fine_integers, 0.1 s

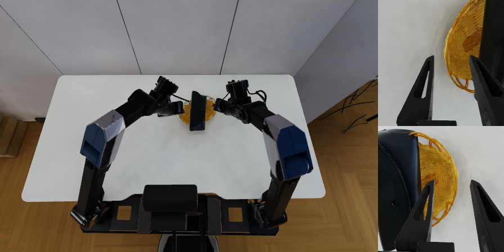R 422 -159 68, 49 35 -80, -6 -90 -43, 39. L 394 11 68, 29 -43 -86, -7 -90 43, 38. Camera 17 -30 790, 40 -1 -92, 1 -100 1
42236,-15878,6769,-26315,2385,-6775,3911,39369,1061,6784,26597,13,4129,3826

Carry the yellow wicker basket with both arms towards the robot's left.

43076,-14965,4170,-26370,2275,-6601,3826,39523,39,4429,26732,22,3986,3824
